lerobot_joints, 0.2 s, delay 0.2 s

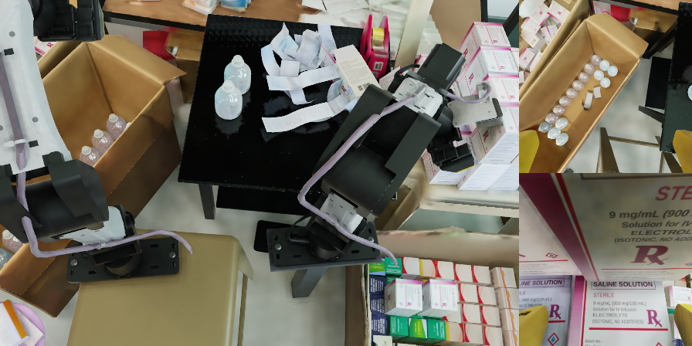R joints -41 78 39 -20 37 39, 162 -459 102, -9 -72 -69, -100 5 8, 87. L joints 13 78 99 -83 6 12, 279 231 320, 48 1 -88, 0 -100 -1, 94. Camera -248 -9 895, 42 -7 -91, -9 -100 4
{"right_j1.pos": -41.3, "right_j2.pos": 78.4, "right_j3.pos": 39.1, "right_j4.pos": -19.9, "right_j5.pos": 37.4, "right_j6.pos": 39.3, "right_grip.pos": 92, "left_j1.pos": 12.8, "left_j2.pos": 77.6, "left_j3.pos": 98.9, "left_j4.pos": -83.2, "left_j5.pos": 6.4, "left_j6.pos": 11.6, "left_grip.pos": 100}

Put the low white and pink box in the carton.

{"right_j1.pos": -41.2, "right_j2.pos": 78.7, "right_j3.pos": 37.6, "right_j4.pos": -19.7, "right_j5.pos": 37.7, "right_j6.pos": 39.3, "right_grip.pos": 92, "left_j1.pos": 12.8, "left_j2.pos": 77.6, "left_j3.pos": 98.9, "left_j4.pos": -83.2, "left_j5.pos": 6.4, "left_j6.pos": 11.6, "left_grip.pos": 100}
